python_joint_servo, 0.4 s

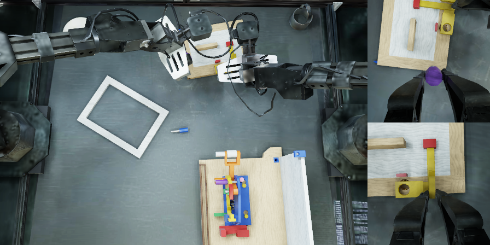R joints -21 9 35 -43 37 94, 209 -142 38, 48 10 -87, 18 -98 -1, 8. L joints 24 19 9 -2 34 4, 212 0 90, 17 -44 -88, -93 -36 0, 22. Camera -122 3 857, 20 0 -98, 1 -100 0
right.servo_j([-0.360, 0.163, 0.608, -0.757, 0.646, 1.632])
right.gripper.move(0.008)
left.servo_j([0.427, 0.326, 0.151, -0.041, 0.598, 0.077])
left.gripper.move(0.022)

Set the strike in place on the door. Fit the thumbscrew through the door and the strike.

right.servo_j([-0.375, 0.176, 0.590, -0.752, 0.644, 1.614])
right.gripper.move(0.001)
left.gripper.move(0.016)
